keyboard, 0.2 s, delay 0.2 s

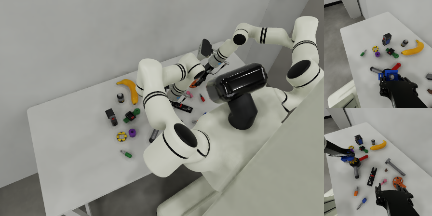R 180 887 768, -41 91 8, 18 0 98, 61. L -4 905 584, -37 93 2, 4 0 100, 48. Camera 1035, 0 83 56, 100 0 0

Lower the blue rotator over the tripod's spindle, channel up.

L> f3 x45
